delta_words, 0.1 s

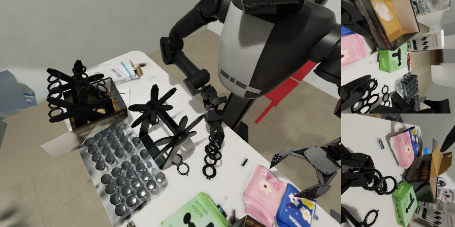R 241 703 312, 18 48 -86, -98 -3 -22, 4. L 368 557 103, -72 57 -38, -45 3 89, 92. Camera 786, 0 82 57, 100 0 0

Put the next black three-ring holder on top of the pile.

R left 2 down 5 near 11 tipaway 5 cw 1 close 4
